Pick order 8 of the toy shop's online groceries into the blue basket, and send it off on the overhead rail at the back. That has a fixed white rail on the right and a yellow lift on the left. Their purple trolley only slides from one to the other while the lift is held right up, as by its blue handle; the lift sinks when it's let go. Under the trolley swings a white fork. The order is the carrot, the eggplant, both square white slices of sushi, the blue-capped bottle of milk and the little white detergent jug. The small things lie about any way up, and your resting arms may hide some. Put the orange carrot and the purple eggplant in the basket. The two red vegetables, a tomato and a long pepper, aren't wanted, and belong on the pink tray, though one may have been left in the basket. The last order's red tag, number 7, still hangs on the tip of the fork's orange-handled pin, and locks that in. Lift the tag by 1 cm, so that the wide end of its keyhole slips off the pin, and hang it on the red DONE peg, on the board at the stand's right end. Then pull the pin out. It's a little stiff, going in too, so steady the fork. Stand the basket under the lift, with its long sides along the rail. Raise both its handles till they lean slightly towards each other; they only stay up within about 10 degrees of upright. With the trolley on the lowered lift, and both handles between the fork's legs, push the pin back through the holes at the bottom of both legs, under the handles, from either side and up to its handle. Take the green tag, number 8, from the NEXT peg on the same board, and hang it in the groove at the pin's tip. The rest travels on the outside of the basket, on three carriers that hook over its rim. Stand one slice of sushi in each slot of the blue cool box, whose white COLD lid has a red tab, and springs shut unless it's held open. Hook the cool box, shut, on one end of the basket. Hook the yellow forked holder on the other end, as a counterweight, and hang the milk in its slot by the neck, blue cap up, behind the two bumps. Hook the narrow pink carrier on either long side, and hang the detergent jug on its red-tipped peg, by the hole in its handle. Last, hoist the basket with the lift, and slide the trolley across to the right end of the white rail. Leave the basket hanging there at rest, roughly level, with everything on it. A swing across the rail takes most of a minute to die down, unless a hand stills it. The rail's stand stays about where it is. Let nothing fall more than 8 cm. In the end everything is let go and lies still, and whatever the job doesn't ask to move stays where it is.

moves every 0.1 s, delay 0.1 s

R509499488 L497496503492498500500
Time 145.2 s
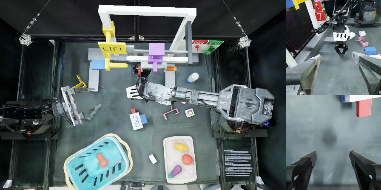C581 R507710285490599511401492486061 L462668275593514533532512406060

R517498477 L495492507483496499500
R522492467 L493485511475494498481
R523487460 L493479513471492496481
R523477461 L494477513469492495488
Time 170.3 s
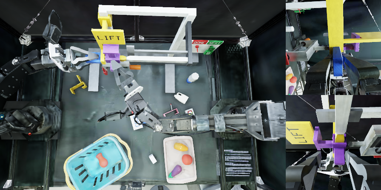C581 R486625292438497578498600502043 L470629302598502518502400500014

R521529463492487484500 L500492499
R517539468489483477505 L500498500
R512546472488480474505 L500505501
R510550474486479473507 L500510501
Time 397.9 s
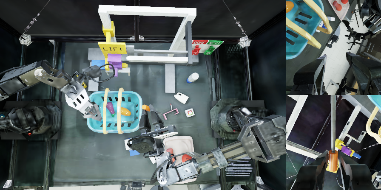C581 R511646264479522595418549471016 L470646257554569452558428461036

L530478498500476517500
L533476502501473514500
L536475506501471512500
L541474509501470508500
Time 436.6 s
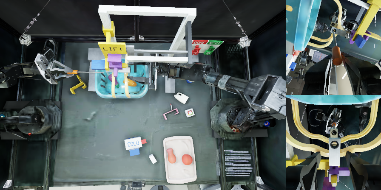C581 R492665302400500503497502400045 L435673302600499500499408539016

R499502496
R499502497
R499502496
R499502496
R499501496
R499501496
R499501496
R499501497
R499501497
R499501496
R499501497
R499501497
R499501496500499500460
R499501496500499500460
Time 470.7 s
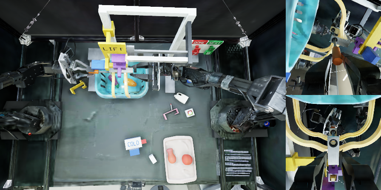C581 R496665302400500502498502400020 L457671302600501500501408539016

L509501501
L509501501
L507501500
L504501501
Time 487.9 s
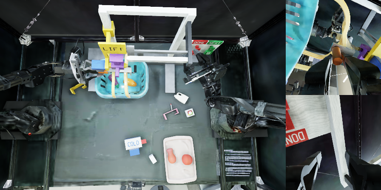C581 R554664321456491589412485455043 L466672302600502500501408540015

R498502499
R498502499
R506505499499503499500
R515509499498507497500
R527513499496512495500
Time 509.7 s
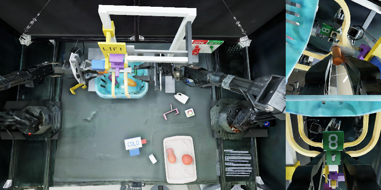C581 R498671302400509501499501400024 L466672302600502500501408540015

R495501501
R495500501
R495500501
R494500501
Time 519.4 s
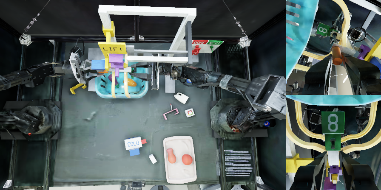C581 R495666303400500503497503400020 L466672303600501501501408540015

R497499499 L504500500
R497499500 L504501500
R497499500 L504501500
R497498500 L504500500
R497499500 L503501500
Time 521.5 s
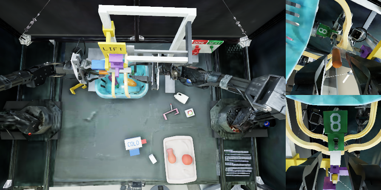C581 R495666303400500503497503400043 L467672302600502501501408540036

R503500500 L498500502
R503501500 L498500502
R503501500 L498499502
R503501500 L498500502
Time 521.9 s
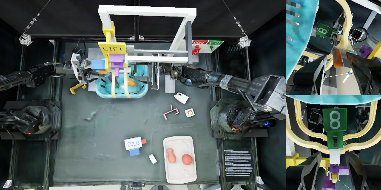C581 R495665302400500503497503400043 L467672302600502500501408540036

R502502500 L499500502
R503502500 L499499501
R502502501 L498499502
R502502501 L498499502
R502502501 L498499502
R502502500 L498500502
R502502501 L498500502
R502502501 L499500502
R502501500 L499499501
R502501501 L499499501
R502501501 L499499501
L499499501
L499499501
R502501502 L498499502
R502501501 L499500502
L499500501
L499499501
L499499501
R509501500 L491499502
R517501499 L484498502
R530501500501502498500 L470501502500499502500
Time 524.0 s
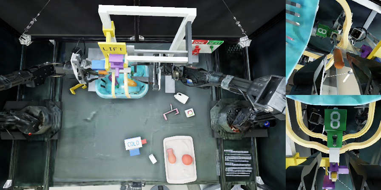C581 R498666302400500503497503400043 L466672303600502500501408539036

R539504500502503496500 L461503501499499504500
R538510501507508488500 L463511502498498515500
R533517501512512480500 L469520501498497525500
R529523499514513474500 L476526500499498531493
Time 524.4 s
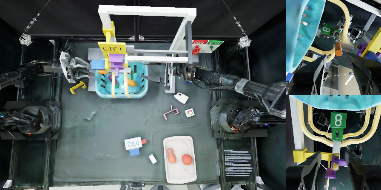C581 R511667304401511513489512401043 L454675303599516502514410542036

R529525497514513471500 L478528501499497533493
R530527497513511469516 L478526504500497533495
R530527498512510469516 L478524506502497533500
R531527499510509468509 L479525504502499533500
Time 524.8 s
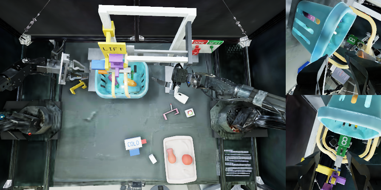C581 R522674304414539532482535408057 L446685303584553503546425547030

R531528498509508467500 L480525505501499533500
R531527498507506465500 L479524505502499533500
R530525498506504465500 L479523506502499533500
R528520498503504466500 L479522507503499533500
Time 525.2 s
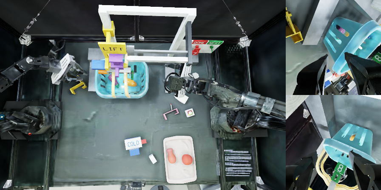C581 R535684304439566544494551414058 L439694303557582502570450551030

R526518499501504466500 L479523508502500533500
R524518499500503465500 L478525508502500533500
R523519499498503465500 L478524507501500533500
R522518498497503464500 L481520506501500529500
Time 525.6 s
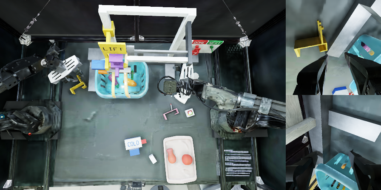C581 R545690304473584547511551415058 L431702303521598500583482553030

R522517498496503464500 L484516506501500524500
R520516498494503465500 L491509506502501514500
R520515498493503466500 L496504505502501506500
R520514498492504466500 L499501505
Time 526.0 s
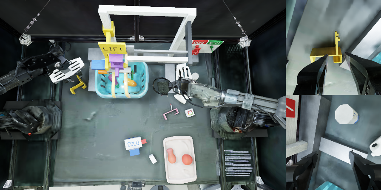C581 R554695304512590542526538411058 L427706304501600500585500552030

R519513498491504466500 L500500505
R518512498489505466500 L501499504
R518512498488506466500 L501499504
R516510500489507470500 L501499504
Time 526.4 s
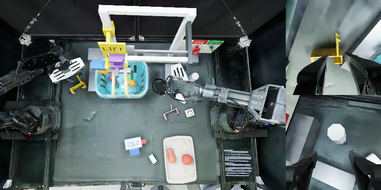C581 R562699303549582530532515406058 L427706304500600500585500552030

R514508501490506474500 L501500503
R508505501494504484500 L500500504
R504502501497502492500 L501500504
L500500503
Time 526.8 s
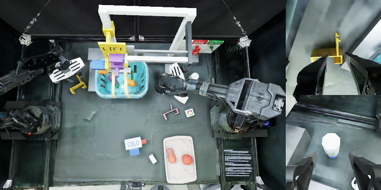C581 R566701303567571520528502404058 L427706304500600500585500552030

L501499503
R499501501 L501499504
R498501501 L501500504
L501500503
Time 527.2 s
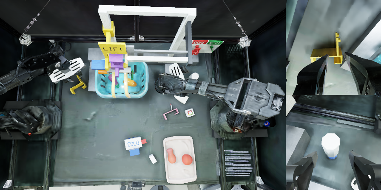C581 R565701303567571520527501404058 L427706304500600500585500552030

L501500503
L501499503
L501500503
L501500503
L501500503
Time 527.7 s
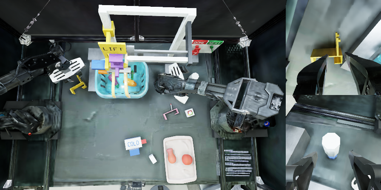C581 R565701303568571520528501404058 L427706304500600500585500552030

L501499504
L501500503
R506507503500501500500 L501509503502500501500
R511513505500503500500 L502517503
R513514505500503500500 L502518502
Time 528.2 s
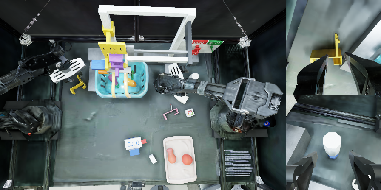C581 R566703304568571520527501404058 L427708305500600501586499552030

R514513503 L500518500
R513512501 L499516500
R512511500 L498514500
R512510500 L497513499
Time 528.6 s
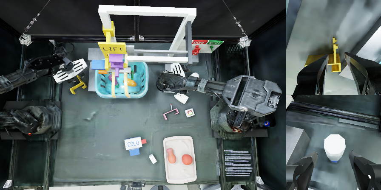C581 R569707306567571519526501403058 L428713305500600501586499551030

R510508499 L498511499
R510507499 L498511499
R511508499 L497510499
R511508500 L497511499
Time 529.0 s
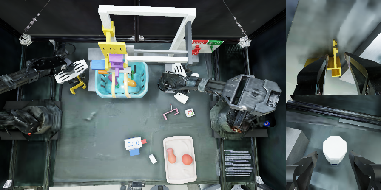C581 R571709306567571519526501404058 L428716305500600501586499551030

R509506499 L497508499
R507504498 L497505499
R506502498 L497503499
R505502498 L498503499
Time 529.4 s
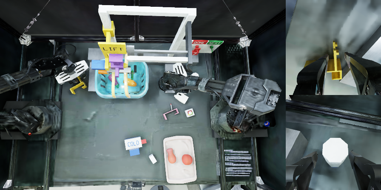C581 R572710307567571519526501403058 L428717305500600501586499551030

R505502498 L497503499
R505502498 L497503499
R505501498 L497503499
R505502498 L497503499
R505501498 L497503499
R505501497 L497503499
R505501498 L497503499
R505501498 L497503499
R505501498 L497503499
R505501498 L497503499
R504501497 L497503499
R505501498 L497503499
R505502498 L497503499
R505501498 L497502499
R505501498500501499460 L497502499501499502469
R505501498500502499460 L498502500501500502469
R505502498500501499460 L498502499500500501483
R504501498500501499468 L498502499
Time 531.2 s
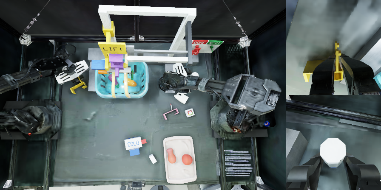C581 R572710307568571519526501403032 L428717305499600502586500551002

R504501498500501499468 L498502499
R504501498500501499468 L498502499
R505501497 L497503499
R504501498 L498502499
R505502498 L498502499
R505501497 L498502499
R504501498 L498502500
R504501498 L498502499
R504501498 L498502499
R504501498 L498503499
R505502497 L498502499
R504501498 L497502500
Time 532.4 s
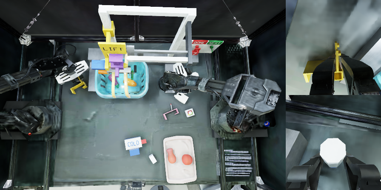C581 R572710307568571519526501403032 L428717305500600502586499551002

R504501498 L498502499
R503501498 L498502499
R503502498 L498502499
R502501498 L498502499
R502501498 L498502499
R502501498 L498502499
R502501498 L498502499
R503502499 L498502500
R502501499 L498502499
R502501499 L497502500
L498502499
L498502499
L498502499
L498502499
L498502500
L498502500
R501493499 L498494499
R501485499 L498486499
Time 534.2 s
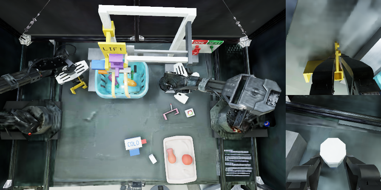C581 R573710306569570518525500403033 L428717305499600501586500551002

R494473493503497503490 L499474502503496496498
R486464489507493507490 L502465508506492490498
R470467476513487514490 L503467514511485482498
R459475465518483519490 L501474516513481477498
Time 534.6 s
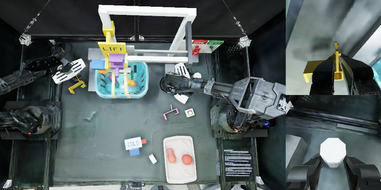C581 R570701303563573526529508405033 L428709306507600507582490557002

R451481460519482524490 L501479517515479474498
R448484460518483527490 L501480516516479474498
R446486460514486531490 L502480515517479474498
R443487459512489533490 L501480514518479475498
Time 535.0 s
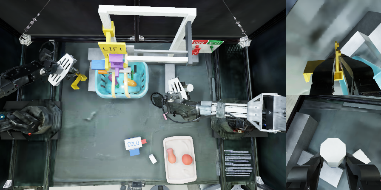C581 R554696288533579551538539416033 L428702311532590530557457570002

R439488459508492534490 L502479513520480476498
R438490459506495535490 L502478513520480477498
R434491460502498536490 L502477510521480477498
R430491461499500536490 L504476506522481478498
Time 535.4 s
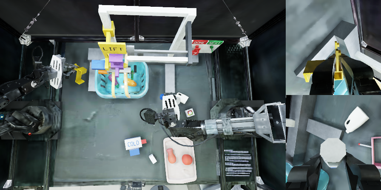C581 R535695275498581558521557421033 L428696315543569558524429566002

R429496462496502534490 L506475500524480482498
R427498463494504534490 L505474496525479485498
R427502465491506533490 L505477486526479494498
R426503466489506532490 L504480480527479504498
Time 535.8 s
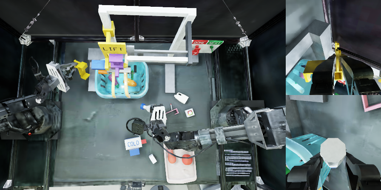C581 R513697263471579554492555417033 L432687313537539584496410543002

R426506469486508531490 L503486476526480514498
R426508471485508530490 L503487476526480518498
R426511475483509528490 L503489478525481520498
R426513478482509527490 L504492476525482521498
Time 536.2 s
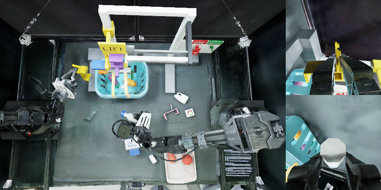C581 R491704254452575545465531412033 L433683305512515598509401514002

R432518486482509524490 L513496481518487516498
R439520494483509521490 L522499486512491510498
R458519498490505514490 L525501494506495505498
R474519499496501508490 L523501497503497502497
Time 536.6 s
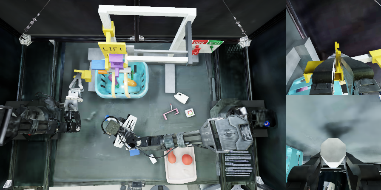C581 R474714251442572538451507413033 L439683300499501600522403501002

R485512497499499505490 L520501499
R488505496499498504490 L518500501
R491499496500498504490 L511499502
R493498496 L505499501
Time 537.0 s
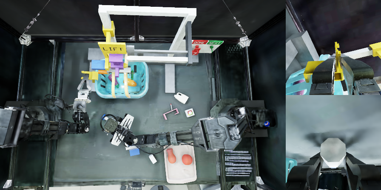C581 R470720251439570537450502413033 L446684299498499600523403500002

R495498496 L501498501
R496498496 L500498502
R496498497 L500497502
R496498497 L500497501
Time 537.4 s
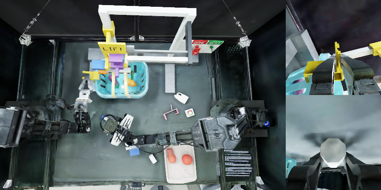C581 R470720251439570537451502413033 L446684299498499600523403500003

R496499496 L500498501
R496498497 L500498501
R496498497 L500497501
R496498497 L500497501
R496498497 L500497501
R496498496 L499498501
R497498497 L500498501
R497498497 L500498501
R497499497 L499501501
R497499497 L497504500501499501497
R497499497499500500518 L497508500
R497499497499500500518 L497510500501499500497
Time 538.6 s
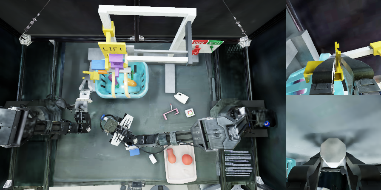C581 R470720251439570537451502413033 L446685299498499600524403499003

R497499497500500501516 L497507500
R495492498 L497506500500499496497
R494491497 L497506500500499494497
R495491497 L497506500500500495497
